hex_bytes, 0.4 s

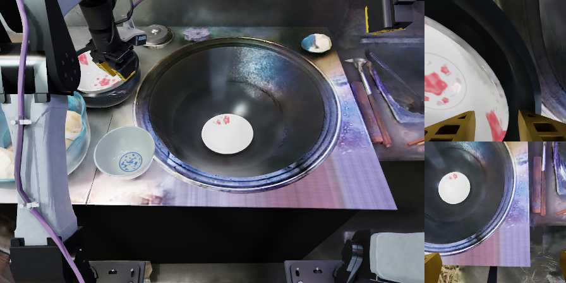R 268 217 337, -1 87 49, 100 1 0, 93. L -238 472 533, -1 100 0, 87 1 -48, 29. Camera 544, -1 82 57, 100 1 0

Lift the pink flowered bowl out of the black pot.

8008008008008008000008007F48288047F17F9DD0
